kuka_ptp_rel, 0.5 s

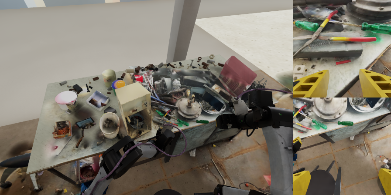R joints -12 76 97 -83 -5 -12, 273 -354 302, 47 -1 -88, 1 -100 1, 94. L joints -55 128 72 23 -27 -17, 383 -101 34, 80 -35 -48, -40 -92 1, 42. Camera -61 63 856, 67 -4 -74, -4 -100 2

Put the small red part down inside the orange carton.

L: PTP_REL {A1 1.04, A2 3.63, A3 3.28, A4 0.54, A5 0.86, A6 0.60}
L: GRIP(40.7)
